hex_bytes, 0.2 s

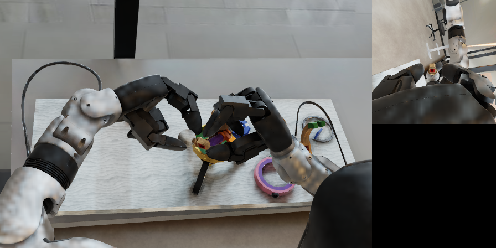R 106 539 403, -88 26 -40, -35 -91 20, 28, tips -21 80 124, -18 115 115, -53 60 56. L 79 555 416, 78 36 -52, 58 -9 81, 24, tips 2 66 127, 2 98 130, 42 40 58. Camera 780, 11 78 62, 99 -14 0

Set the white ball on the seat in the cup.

8018048247D77FE806A84800800800800800800800800800800800800800800800FFF800800800800800800800800800
